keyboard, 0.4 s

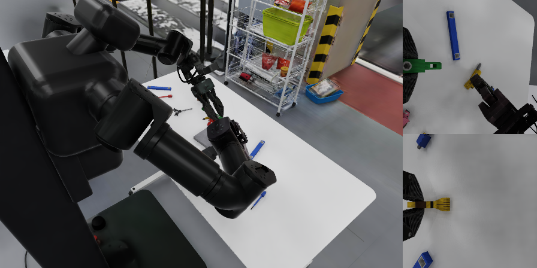R 217 894 740, 50 87 6, -13 0 99, 8. L 82 781 925, 50 72 -49, -70 -1 -72, 18. Camera 924, 1 69 73, 100 -1 0

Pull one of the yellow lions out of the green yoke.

R> d1 r1 z11 L> a1 f1 z15
